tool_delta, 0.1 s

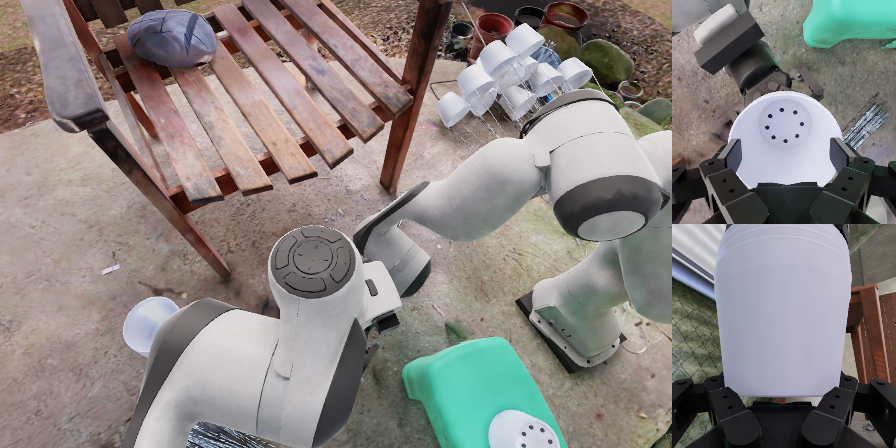R -20 692 101, -51 -49 -71, -82 2 58, 62. L -5 605 124, 4 100 2, 35 0 -94, 79. Camera 969, 0 88 48, 100 0 0

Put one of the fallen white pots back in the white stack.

R500500500500500500501 L499501501500500501501
